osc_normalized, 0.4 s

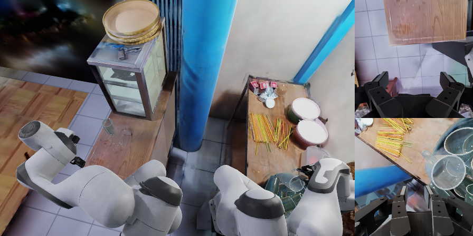R 116 -547 257, 52 15 -84, -80 -26 -54, 30. L 91 538 335, 2 2 -100, -26 -97 -2, 85. Camera -199 47 1207, 54 3 -84, 5 -100 0

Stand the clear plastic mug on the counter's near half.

[-0.105, -0.142, -0.241, 0.037, -0.044, -0.169, 0.30, 0.000, 0.000, 0.000, 0.000, 0.000, 0.000, -1.00]
